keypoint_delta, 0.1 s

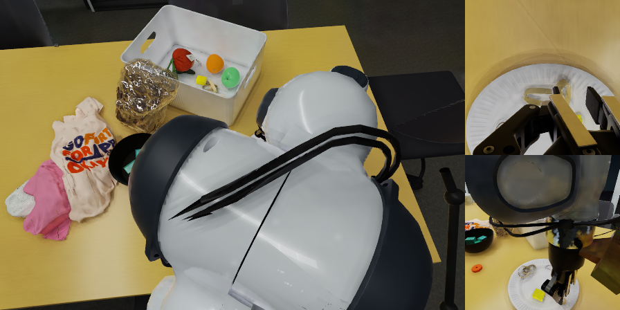R 216 761 389, 1 100 0, -2 0 -100, 33. Camera 820, 0 88 47, 100 0 0

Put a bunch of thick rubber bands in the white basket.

R503522506498500504498500495
